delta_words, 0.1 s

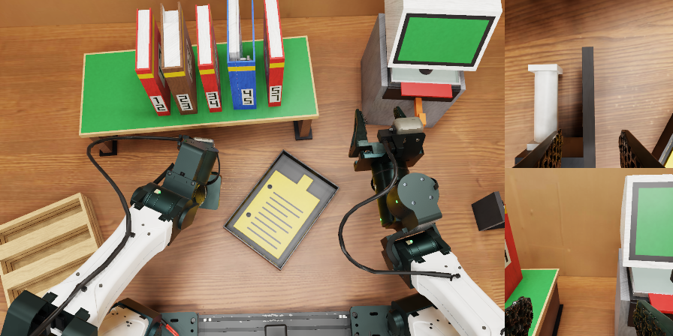R 205 678 335, -8 1 100, 100 -1 8, 66. L -124 829 267, 5 88 48, 99 2 -13, 36. Camera 931, -2 94 33, 100 2 0

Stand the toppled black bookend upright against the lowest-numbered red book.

R right 0 tipaway 0 close 1 L down 14 away 2 tipnear 1 ccw 1 tipright 1 close 1
